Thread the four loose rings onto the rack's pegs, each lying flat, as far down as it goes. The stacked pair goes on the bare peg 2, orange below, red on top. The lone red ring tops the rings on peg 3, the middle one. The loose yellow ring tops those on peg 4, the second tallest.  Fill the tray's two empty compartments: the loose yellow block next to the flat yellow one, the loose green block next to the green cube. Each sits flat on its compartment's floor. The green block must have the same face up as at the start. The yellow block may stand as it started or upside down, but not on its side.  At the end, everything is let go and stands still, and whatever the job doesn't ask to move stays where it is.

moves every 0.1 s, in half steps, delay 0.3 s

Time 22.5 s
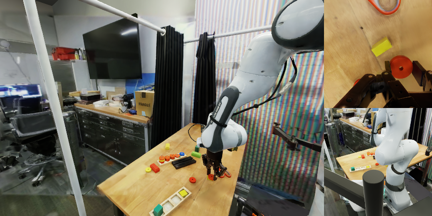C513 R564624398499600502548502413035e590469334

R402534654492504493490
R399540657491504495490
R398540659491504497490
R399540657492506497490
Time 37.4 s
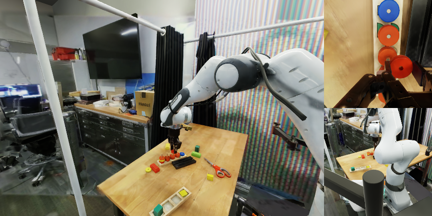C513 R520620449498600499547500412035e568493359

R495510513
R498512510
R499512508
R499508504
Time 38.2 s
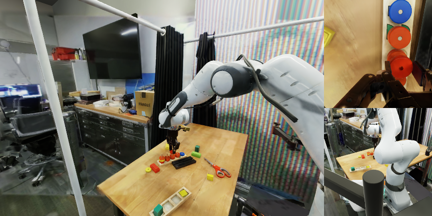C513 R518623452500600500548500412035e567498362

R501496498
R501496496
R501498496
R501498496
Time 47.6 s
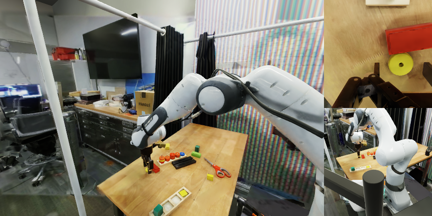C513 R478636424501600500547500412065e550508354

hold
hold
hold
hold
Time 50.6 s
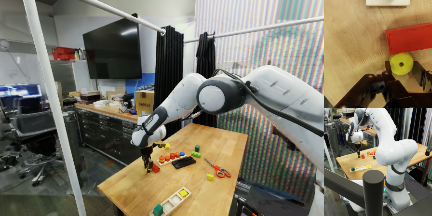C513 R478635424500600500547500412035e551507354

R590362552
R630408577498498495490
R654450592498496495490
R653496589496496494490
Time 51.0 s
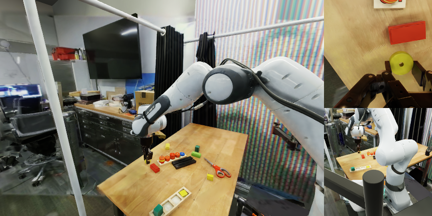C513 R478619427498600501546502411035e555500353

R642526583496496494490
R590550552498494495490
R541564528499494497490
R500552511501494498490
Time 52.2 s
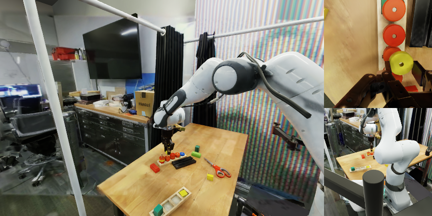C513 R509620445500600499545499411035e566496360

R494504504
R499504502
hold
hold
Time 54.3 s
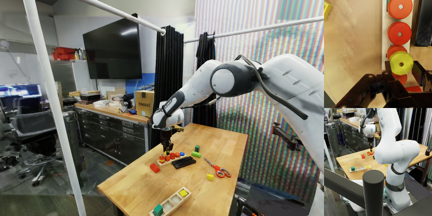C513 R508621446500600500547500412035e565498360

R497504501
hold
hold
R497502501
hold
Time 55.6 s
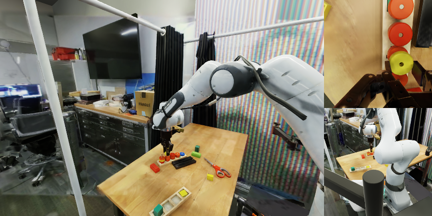C513 R508622446500600500547500412035e565498361

R498506499
R498508499
R500510500
R500510500
R500510500
R500510500
R500510500
R500510500
R500508500
R500508500
R500508500
R500508500
R500508500
R500508500
R500508500
R500508500
R500500500
R500494500
R500488500
R500484500
R500482500
R501480498
R501480498
R501480498
R501480498
R501480498
R501480498
R501482496
R502486494
R505490493
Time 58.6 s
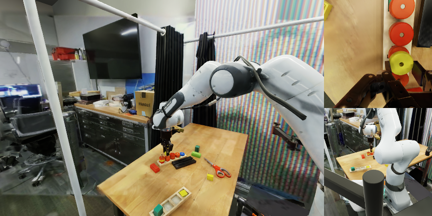C513 R507622447500600500547500412035e565498361

R505496491
R505500491
R505502493
R504502495
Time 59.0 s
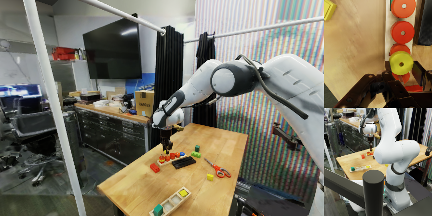C513 R507620447499600501547501412035e565497360

R503502497
hold
hold
hold
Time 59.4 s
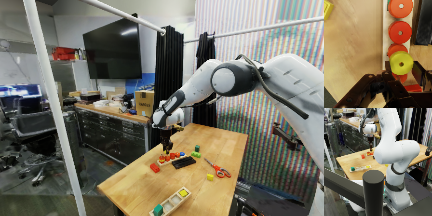C513 R507620446500600499547500412035e566497360

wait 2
R500504500
R500510500
R500512500
R499512502
R498510506
R497510508
R495508507
R495508507
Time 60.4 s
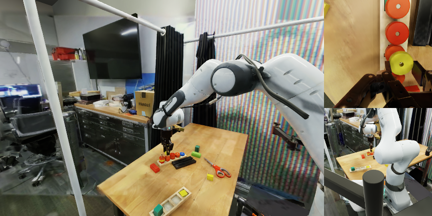C513 R508621445500600499547499412035e566497360

R495508507
R495508507
R497508508
R497508508
R497508508
R495508507
R496506505
R496504505
R499500504
R499498504
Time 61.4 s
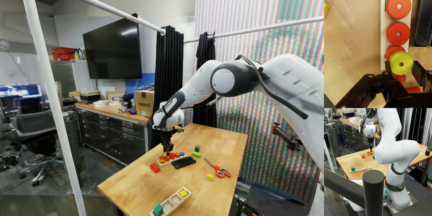C513 R508622446500600499546499411035e565497361

R499498504
R499498504
hold
hold
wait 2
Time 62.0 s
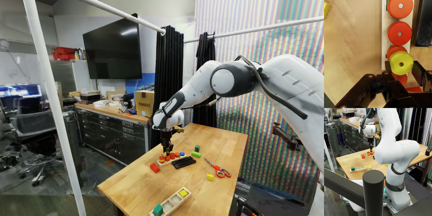C513 R508622446500600500546500411035e565498361

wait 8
R503502499
hold
hold
R501502498
R501504498
R501504498
R501506498
R501506498
R501508498
R501510498
R501510498
R501510498
R501510498
R501510498
R501510498
R501510498
R501510498
R501510498
R501510498
R501510498
R501510498
R501510498
R501510498
R501502498
R501494498
R501490498
R501484498
R501482498
R501480498
R501480498
R501480498
R501480498
R500480500
R500480500
R501482498
R501486498
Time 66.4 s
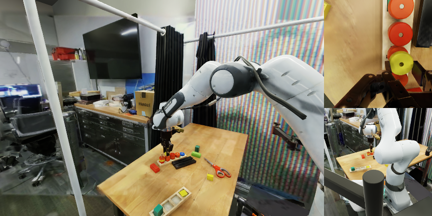C513 R508623446500600500547500412035e565498361

R501490496
R501496496
R503500497
R504504495
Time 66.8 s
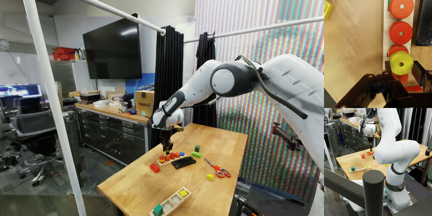C513 R507620447500600500547500412035e565498361

R503504497
R501504496
hold
hold
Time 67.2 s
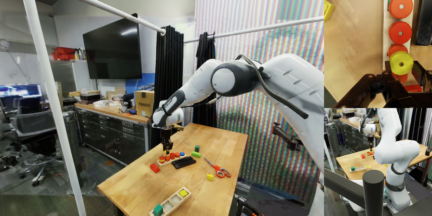C513 R507620447500600500546500411035e566497361

hold
hold
hold
R499504502
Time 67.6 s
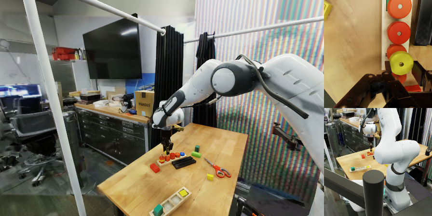C513 R508620446500600499547499411035e566497360

R499508502
R499510502
R499510502
R497510503
R496508505
R495508507
R495508507
R495508507
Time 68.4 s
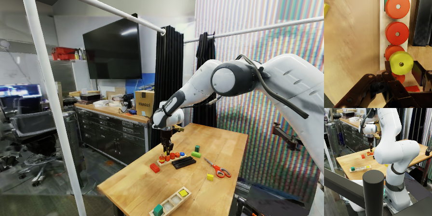C513 R508621445500600499547499411035e566497361

R495508507
R498508506
R498506506
R499506504
R499504504
R497502503
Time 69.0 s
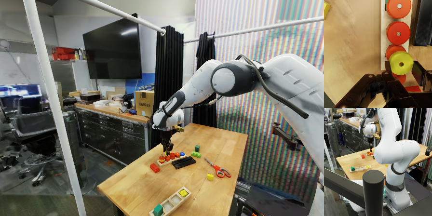C513 R508621446500600499547500411035e566497361

hold
hold
hold
hold
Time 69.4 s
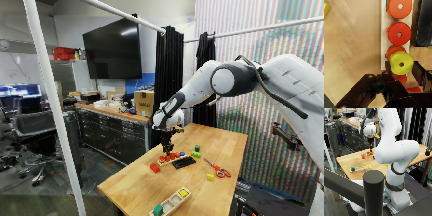C513 R508622446500600500546500411035e565498361

hold
R499500502
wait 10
R501500498
R501502498
hold
R501504498
hold
R500504500
hold
R500504500
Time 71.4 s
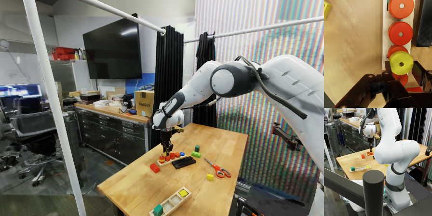C513 R508622446500600500547500411035e565498361

R500506500
R500506500
R499508502
R499506502
R499504502
R497502501
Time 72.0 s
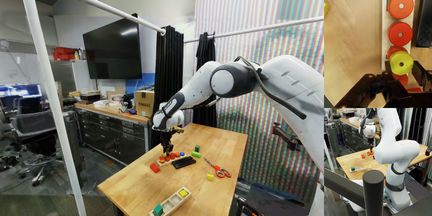C513 R508623446500600499547499411035e565498361

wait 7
R499508502
R499514502
R500518500
R500520500
R500516500
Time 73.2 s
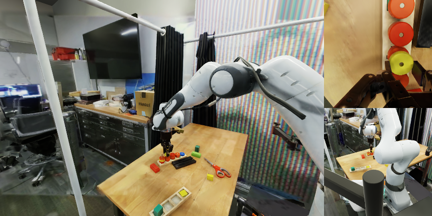C513 R508624446500600499547499412035e565499361

R500512500
R500506500
hold
hold
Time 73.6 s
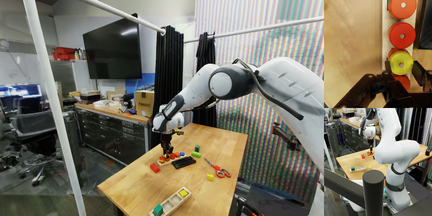C513 R508627446500600500547500412035e564500362

hold
R499502502500500500530
R499502502500500500530
R500502500500500500530
R500502500500500500522
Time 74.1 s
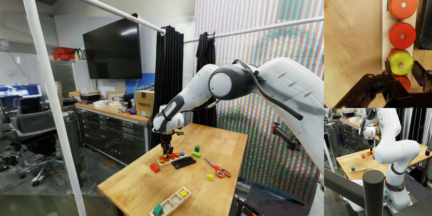C513 R508627446500600500547500411035e564500362

R500472500500500500513
R502442501
R515388499503506492500
R531340492505512487500
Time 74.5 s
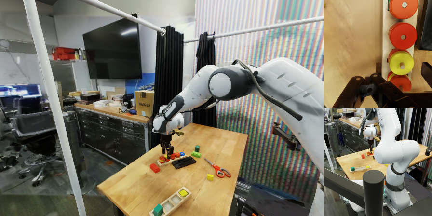C513 R508628446500600500547500411063e564500362

R571314485505518481500
R603306480504522476500
R651342472503526474500
R683382464503530474500
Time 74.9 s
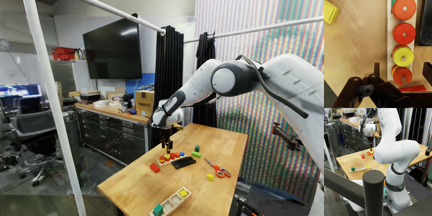C513 R508616449502600503544502410065e567496360

R709434458501530473500
R718468456501530475500
R717488453501528475500
R711494453500526477500
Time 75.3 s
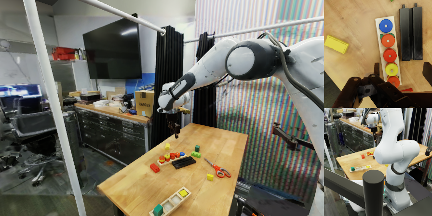C513 R525592452513599507533503406065e574484352

R671500456499520485500
R634506459498514493500
R579504465498508499500
R541500468
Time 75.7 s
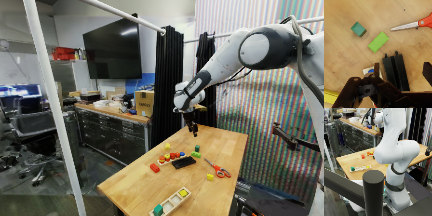C513 R557591451528596506520501402065e581477348

R517496472
R507492475
R506490477
R506490477
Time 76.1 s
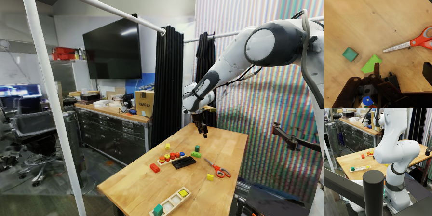C513 R569592449530595504515499401065e585475346

R506490479
R505492485
R503496491
hold
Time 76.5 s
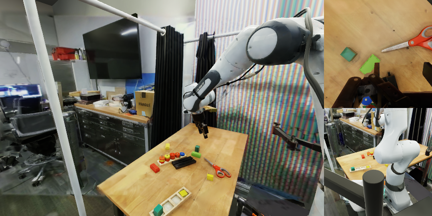C513 R569592447530595504515499401065e586475345

hold
R501504504
R500502506
R500502506
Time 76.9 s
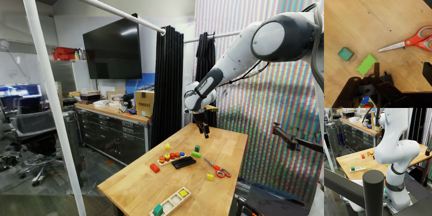C513 R570591445529596504515499401065e587473343

R500502506
R498502506
R498502506
R498502506
R498502506
R497514525499492508489
R497524544498484516489
R497546578494456523492
R499564604487434529500
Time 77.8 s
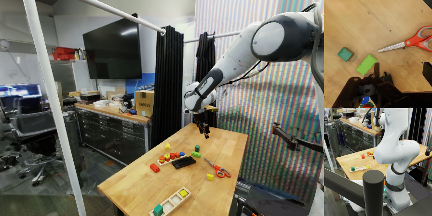C513 R570591445529596504515500401063e587473344

R497576620483414530500
R494584630481404529500
R486596627479402529500
R481608623477402528500
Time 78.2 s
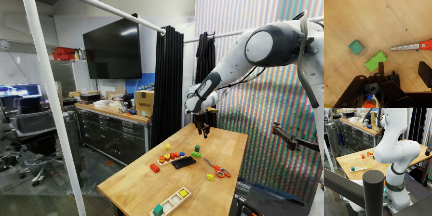C513 R570596455520598508536500407053e587477350

R477604594481424523500
R478596562486446516500
R476562532489470513500
R474528514490482511500
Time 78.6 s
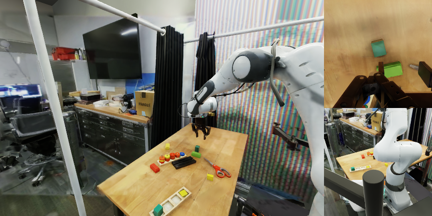C513 R572609472507600505574498433053e588489365

R475502506492490510500
R480488501494494511500
R484488496492496510500
R488492491492496510500
